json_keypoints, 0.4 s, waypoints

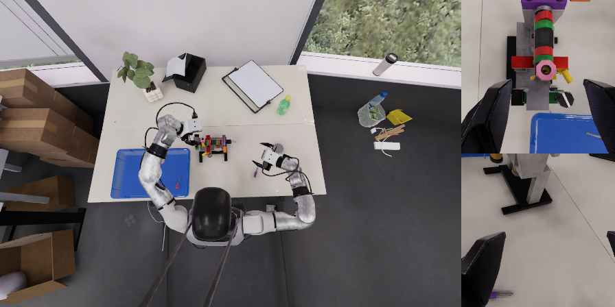R 302 -174 174, 48 73 -49, 87 -38 30, 82. L 340 95 251, 5 -50 -87, -99 -12 1, 58. Camera 19 -43 1053, 30 0 -95, 3 -100 1
{"right": {"points": [243.5, -261.1, 232.5, 256.8, -154.3, 158.8, 346.4, -193.5, 189.3]}, "left": {"points": [333.5, 154.9, 354.7, 300.9, 90.4, 251.1, 378.6, 100.1, 250.3]}}

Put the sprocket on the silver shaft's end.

{"right": {"points": [270.6, -256.7, 233.3, 270.4, -209.3, 111.5, 365.2, -215.6, 152.9]}, "left": {"points": [313.9, 248.3, 352.4, 307.2, 154.9, 267.4, 383.5, 179.1, 272.6]}}
